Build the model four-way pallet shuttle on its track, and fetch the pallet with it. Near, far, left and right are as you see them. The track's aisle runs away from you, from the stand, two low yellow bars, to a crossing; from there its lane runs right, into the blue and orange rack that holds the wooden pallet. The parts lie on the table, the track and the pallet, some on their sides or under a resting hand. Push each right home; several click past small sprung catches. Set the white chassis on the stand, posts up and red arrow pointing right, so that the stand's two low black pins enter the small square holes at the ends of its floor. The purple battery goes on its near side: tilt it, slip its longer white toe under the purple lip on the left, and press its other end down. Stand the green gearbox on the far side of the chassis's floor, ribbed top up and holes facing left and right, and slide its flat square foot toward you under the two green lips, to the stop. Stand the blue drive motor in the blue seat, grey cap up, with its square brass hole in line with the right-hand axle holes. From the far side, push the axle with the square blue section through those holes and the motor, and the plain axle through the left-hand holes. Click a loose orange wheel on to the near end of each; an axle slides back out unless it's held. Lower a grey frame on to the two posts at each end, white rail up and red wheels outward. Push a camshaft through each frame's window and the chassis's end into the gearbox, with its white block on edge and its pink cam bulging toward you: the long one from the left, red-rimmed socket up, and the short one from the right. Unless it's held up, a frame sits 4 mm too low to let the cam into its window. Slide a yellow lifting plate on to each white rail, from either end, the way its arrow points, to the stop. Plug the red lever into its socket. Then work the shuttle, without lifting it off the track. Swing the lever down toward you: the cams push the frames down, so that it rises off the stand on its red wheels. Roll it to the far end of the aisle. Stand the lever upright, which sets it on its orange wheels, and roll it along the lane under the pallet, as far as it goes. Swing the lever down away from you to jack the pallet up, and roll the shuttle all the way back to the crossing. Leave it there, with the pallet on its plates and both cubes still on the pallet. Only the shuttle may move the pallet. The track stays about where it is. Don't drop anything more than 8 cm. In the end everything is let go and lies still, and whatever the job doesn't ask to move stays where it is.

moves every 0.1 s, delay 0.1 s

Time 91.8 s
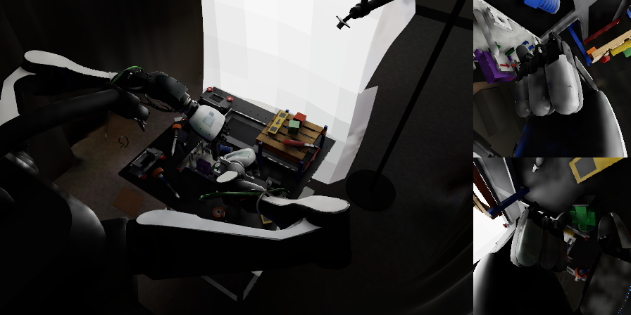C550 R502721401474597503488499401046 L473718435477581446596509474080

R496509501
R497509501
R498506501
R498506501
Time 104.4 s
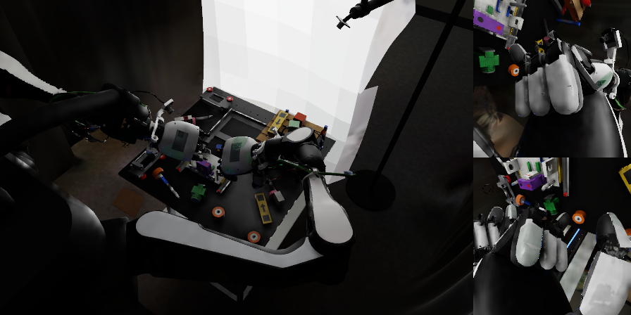C550 R505704398491597476594500466042 L466698417501600507596501473054

L502504490512504497500
L502507487513503496500
L502509484514503496500
L503514478517504495500
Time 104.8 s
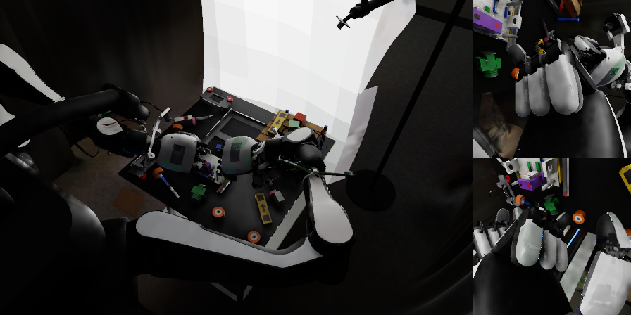C550 R505704398491597476594500466042 L466700414507597524596501471052

L503518473517503494500
L503523470515503494500
L504523470513503494500
L503520477509502495500
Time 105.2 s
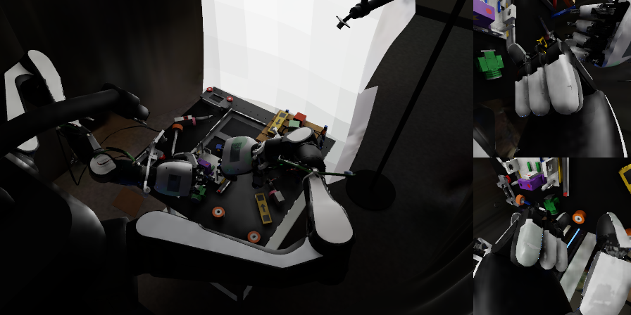C550 R505704398491597476594500466042 L466707405516587546595500468052

L502518483506501497500
L502515488506501497500
L502513491505501498500
L501511492504501499500
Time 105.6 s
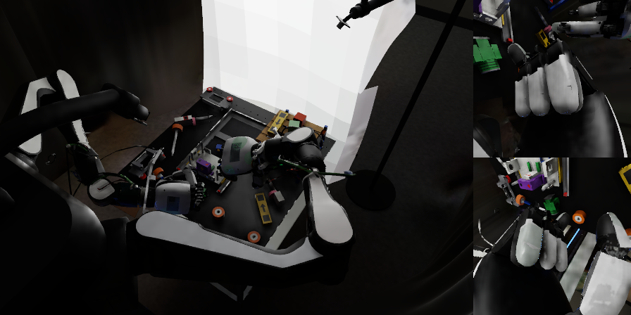C550 R505704398491597476594500466042 L467712401520582553594499467052

L501509494504500499500
L501509495504500498500
L501509495503500498500
L500508495503501499500
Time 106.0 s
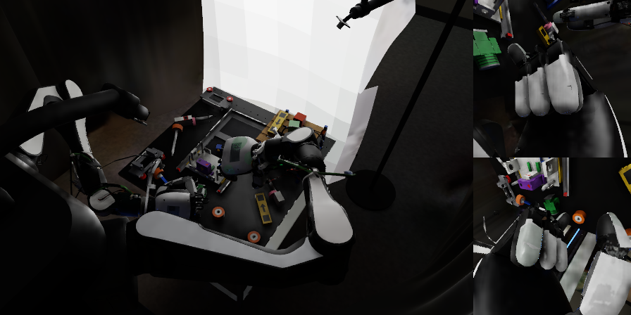C550 R505704398491597476594500466042 L467715399522579557594498466052

L500506496
L500504498
hold
hold
